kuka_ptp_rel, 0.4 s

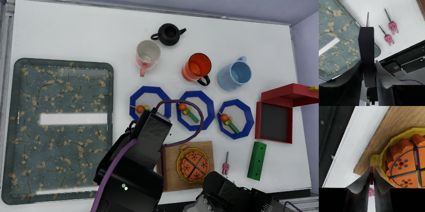R joints 56 85 54 -53 -12 -62, 131 -98 57, -12 21 -97, 87 50 0, 5. L joints -28 91 89 -78 2 6, 244 176 178, 14 -10 -98, -57 -82 1, 18. Camera 300 200 708, 15 -21 -97, -2 -98 21

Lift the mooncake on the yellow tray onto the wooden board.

R: PTP_REL {A1 0.05, A2 -0.01, A3 -0.12, A4 0.14, A5 -0.06, A6 0.05}
R: GRIP(0.0)
L: GRIP(0.0)
